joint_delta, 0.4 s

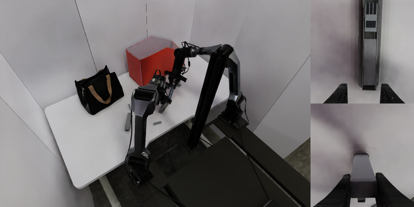R joints 14 113 -79 19 66 74, 330 -134 101, -14 28 -95, -91 -42 1, 23. L joints -49 116 -80 0 52 17, 276 -2 66, 4 -9 -99, -91 -42 1, 29. Camera -331 437 992, 53 -35 -78, -55 -84 0

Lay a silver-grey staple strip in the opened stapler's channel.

R500500500500500500495 L493487506502502491501
